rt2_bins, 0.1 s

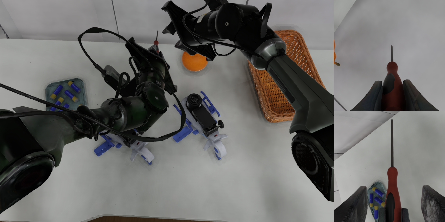R 511 20 234, 46 55 -69, -25 -67 -70, 41. L 484 65 202, 93 2 -37, 27 64 72, 17. Camera 16 0 761, 48 4 -88, 7 -100 0

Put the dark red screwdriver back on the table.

0 128 128 128 128 128 128 153 128 128 128 128 128 128 255
